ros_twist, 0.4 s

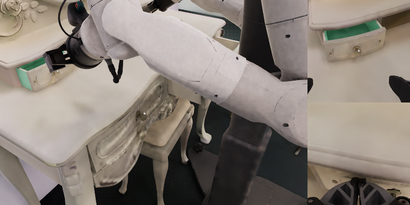R 541 -266 804, 81 11 -57, 13 -99 -1, 0. L 362 302 886, 79 -22 -57, -28 -96 -3, 82. Camera -89 658 1174, 43 -68 -60, -85 -53 0

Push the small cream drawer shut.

right_twist: {linear: {x: -0.069, y: -0.009, z: 0.027}, angular: {x: 0.00, y: 0.00, z: 0.00}}
right_gripper: {position: 0.000}
left_twist: {linear: {x: 0.014, y: -0.011, z: -0.010}, angular: {x: 0.00, y: 0.00, z: 0.02}}
left_gripper: {position: 0.041}
